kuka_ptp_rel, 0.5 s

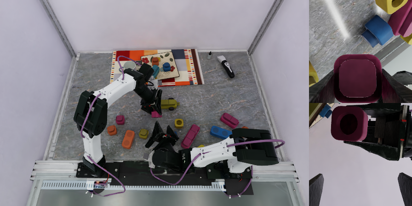R joints 89 89 34 15 60 -93, 166 1 138, 87 39 -31, -2 65 76, 78. L joints -31 110 88 -58 34 -20, 255 27 106, -18 -55 -82, -19 -79 58, 42. Camera -167 8 951, 49 3 -87, 1 -100 -3

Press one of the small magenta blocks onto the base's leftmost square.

R: PTP_REL {A1 -13.69, A2 0.06, A3 19.66, A4 -28.74, A5 -31.98, A6 17.08}
R: GRIP(78.1)
L: PTP_REL {A1 0.10, A2 -25.25, A3 -18.37, A4 5.48, A5 -22.04, A6 14.48}
L: GRIP(24.2)
